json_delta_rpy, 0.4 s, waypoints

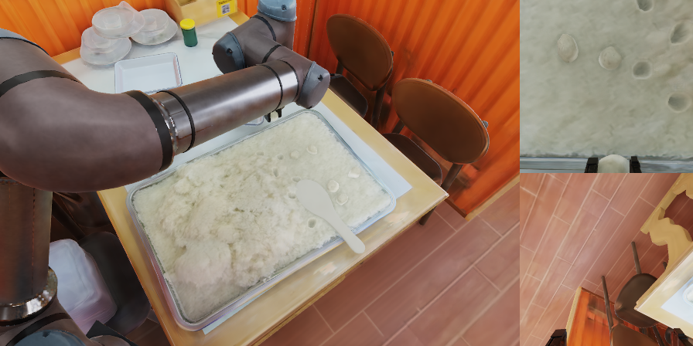R 377 -365 428, 48 -1 -88, -3 100 -3, 88. L 701 255 121, 0 0 -100, -84 55 0, 29. Camera 128 13 795, 48 24 -84, 44 -90 0

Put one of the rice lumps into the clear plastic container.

{"left": {"position": {"x": 71.8, "y": 57.8, "z": -30.0}, "rotation": {"roll": 0.0, "pitch": 0.3, "yaw": 25.5}, "grip": 0.34}}
